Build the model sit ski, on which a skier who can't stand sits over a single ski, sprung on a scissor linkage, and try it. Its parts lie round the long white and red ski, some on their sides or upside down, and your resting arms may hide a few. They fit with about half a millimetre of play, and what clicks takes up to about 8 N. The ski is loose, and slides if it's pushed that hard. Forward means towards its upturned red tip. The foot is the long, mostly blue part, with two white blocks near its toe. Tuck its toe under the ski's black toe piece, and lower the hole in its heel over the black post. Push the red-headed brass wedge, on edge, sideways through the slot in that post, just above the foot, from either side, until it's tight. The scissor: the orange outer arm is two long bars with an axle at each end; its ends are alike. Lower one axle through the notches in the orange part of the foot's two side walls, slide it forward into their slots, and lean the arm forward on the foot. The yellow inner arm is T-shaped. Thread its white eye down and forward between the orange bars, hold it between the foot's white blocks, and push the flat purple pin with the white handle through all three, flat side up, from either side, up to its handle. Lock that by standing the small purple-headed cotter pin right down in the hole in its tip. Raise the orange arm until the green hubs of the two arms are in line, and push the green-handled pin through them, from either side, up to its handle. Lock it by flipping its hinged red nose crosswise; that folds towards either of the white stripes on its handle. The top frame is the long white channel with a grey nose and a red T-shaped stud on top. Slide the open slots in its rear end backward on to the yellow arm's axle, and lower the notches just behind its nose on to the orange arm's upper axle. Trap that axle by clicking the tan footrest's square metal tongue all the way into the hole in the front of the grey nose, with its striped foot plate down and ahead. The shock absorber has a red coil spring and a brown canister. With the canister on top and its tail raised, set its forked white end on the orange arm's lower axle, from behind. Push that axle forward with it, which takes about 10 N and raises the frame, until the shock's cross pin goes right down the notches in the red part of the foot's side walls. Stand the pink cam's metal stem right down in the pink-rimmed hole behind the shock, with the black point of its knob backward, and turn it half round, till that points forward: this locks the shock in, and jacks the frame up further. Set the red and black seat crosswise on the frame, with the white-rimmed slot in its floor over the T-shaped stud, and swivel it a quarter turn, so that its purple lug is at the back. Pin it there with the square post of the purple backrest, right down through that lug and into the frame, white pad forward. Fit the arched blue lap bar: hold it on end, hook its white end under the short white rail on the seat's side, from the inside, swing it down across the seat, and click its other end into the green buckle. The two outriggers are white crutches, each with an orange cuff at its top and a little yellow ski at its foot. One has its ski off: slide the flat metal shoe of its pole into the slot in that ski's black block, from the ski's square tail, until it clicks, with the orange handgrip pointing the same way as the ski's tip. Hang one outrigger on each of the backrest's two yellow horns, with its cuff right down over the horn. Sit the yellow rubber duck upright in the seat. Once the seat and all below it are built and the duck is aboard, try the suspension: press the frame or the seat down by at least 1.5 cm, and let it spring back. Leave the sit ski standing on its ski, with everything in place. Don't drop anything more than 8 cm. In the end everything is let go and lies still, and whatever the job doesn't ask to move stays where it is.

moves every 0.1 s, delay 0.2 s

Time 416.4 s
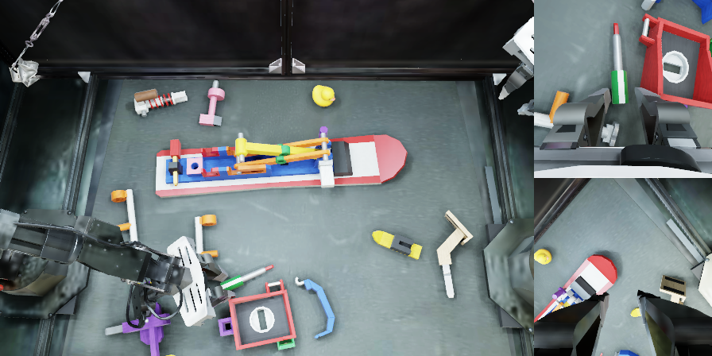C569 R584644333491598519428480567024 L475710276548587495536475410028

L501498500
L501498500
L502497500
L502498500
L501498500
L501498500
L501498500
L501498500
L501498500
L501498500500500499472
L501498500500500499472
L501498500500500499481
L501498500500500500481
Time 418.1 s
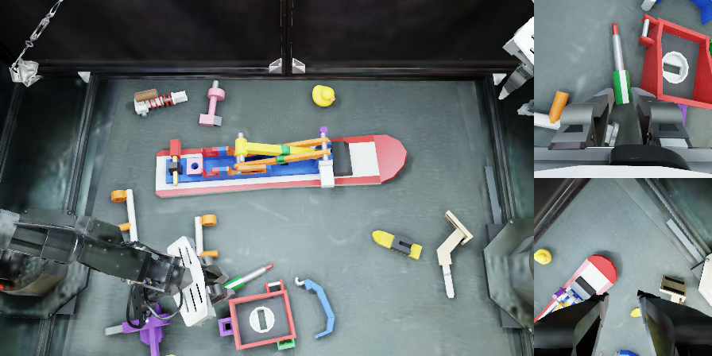C569 R584644333491598519428480567024 L475710276548587495537474411019

L501498501
L501498501
L501498501
L501498501
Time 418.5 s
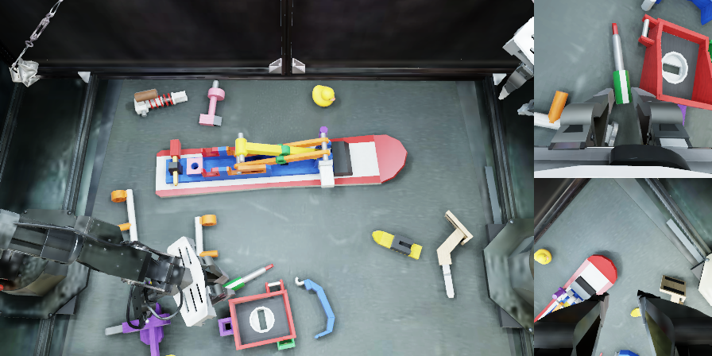C569 R584644333491598519428480567024 L475710276548587495537474411019

L501498501
L501498501
L501498501
L501498501
L501498501
L501498502
L501498501
L500498501
L501498501
R497501501500500500531 L501495501
R494502502499500501531 L502493501
R482507506498502504519 L502483502
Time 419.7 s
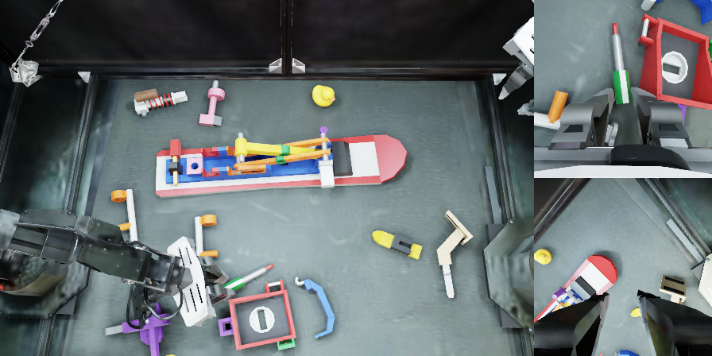C569 R584644333491598519428480567036 L475710276548587494537474411019

R472511509497503507500 L504472502501500498490
R463514510497504509500 L509466504500495500490
R461516509496504510500 L513467506500492503490
R460516508495505510500 L515468506499490505490
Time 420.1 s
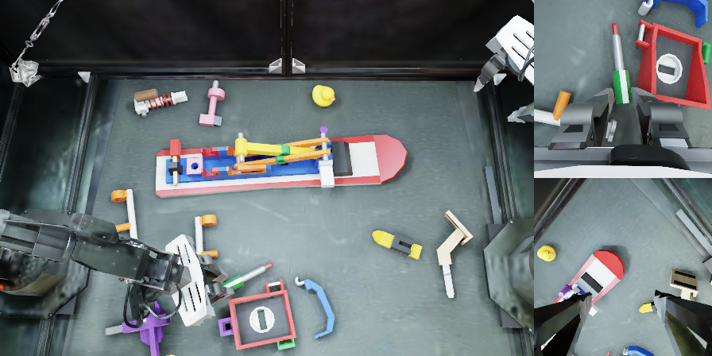C569 R576648336486598516432479570054 L476704276547588496538475411019

R472512505496503507500 L512476505499493503490
R473512504496504507500 L513483506500492502490
R468514504496506508500 L515488509500489503490
R463517505494507509500 L517492511500487505490
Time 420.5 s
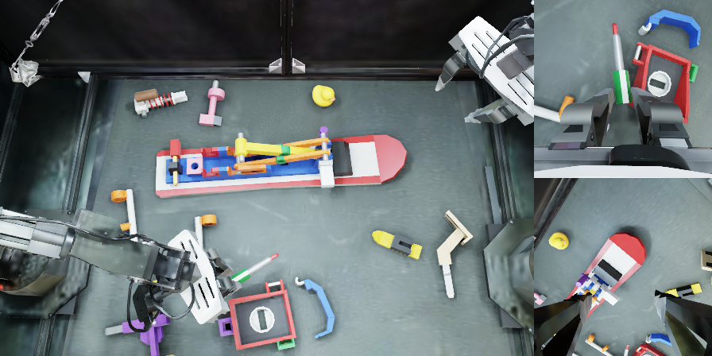C569 R565653338478597512438476575054 L480696278542591500548477415019

R472513502496504507500 L513495509500491504490
R473513502495505507500 L513496510501490504490
R469516501494507507500 L514497513501488504490
R464520500493508508500 L516496514502486504490
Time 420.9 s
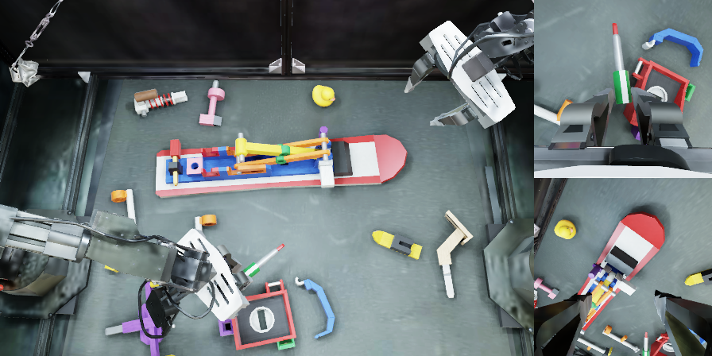C569 R554659340470595509446476581054 L484695280537593505560481422019

R473513499495505506500 L511496511501490503490
R474514498494506506500 L511496512502490502490
R471517498493509507500 L513496514502488502490
R466520499492510508500 L515495516503486503490
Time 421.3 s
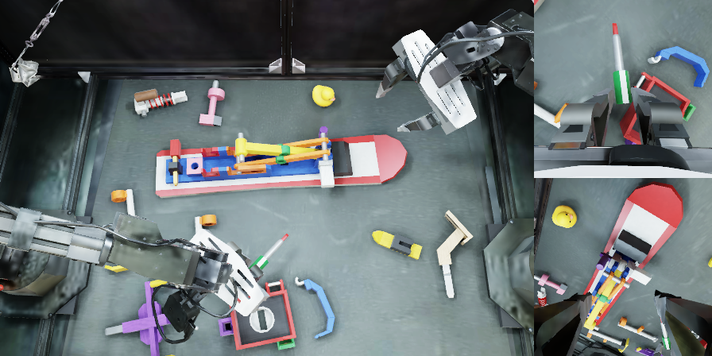C569 R544665340464593504455479587054 L488695283531594512570486430019

R476513498495506505500 L510496513502490502490
R477513497494507505500 L510495513502489501490
R473517497493510506500 L512495515503487501490
R469520497492511506500 L513494516504486502490
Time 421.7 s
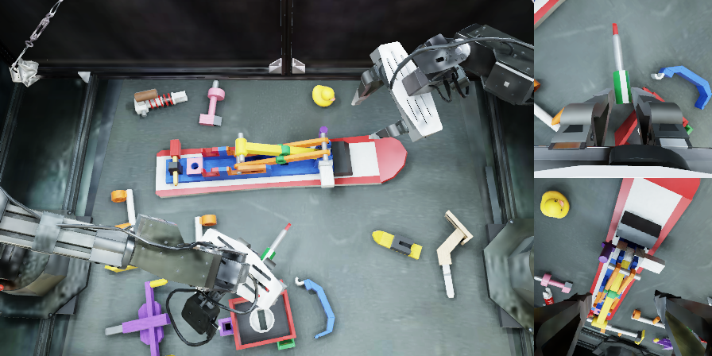C569 R534671340458591501465483592054 L492695286525595518580490440019

R469522496491512506500 L513494518504485502490
R468524495491513506500 L513492519505484501490
R472522495492512505500 L511493518505485501490
R476519495493510504500 L512492519505483500490
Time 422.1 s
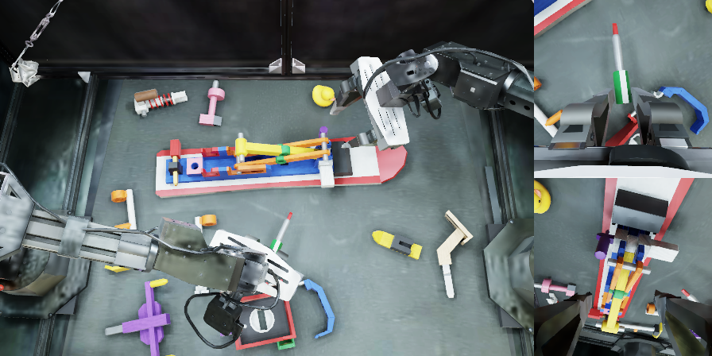C569 R523680339453588498480491598054 L496695290518595527589496455019

R479518496493510504500 L513491521506481500490
R483514497494509503500 L513490523508479499490
R487511497495508503500 L512489524509479498490
R492503498498505502500 L511488523509479498490
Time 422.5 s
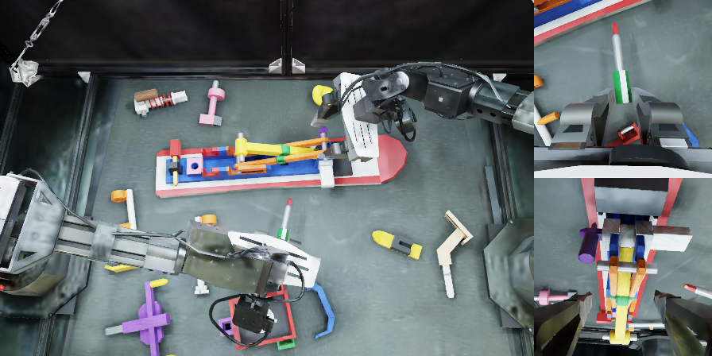C569 R515688338450586496492499600054 L500695295510592537597500475019

R497499499499502502500 L509489521508481498490
R500498499 L506490518506486498490
R500496500 L505491516504490498490
R501497501 L504492515503493498490
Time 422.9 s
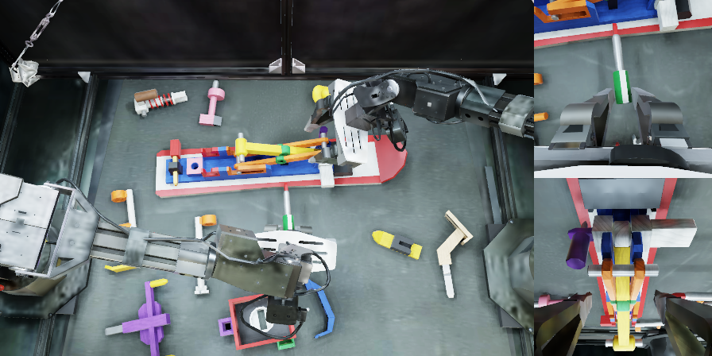C569 R513690337448586496495501600054 L503694300501588547600500497019

R501497500 L502493514503494497490
R501496501 L502492512502496498490
R501495501 L502492511501498498490
R501496501 L501493512
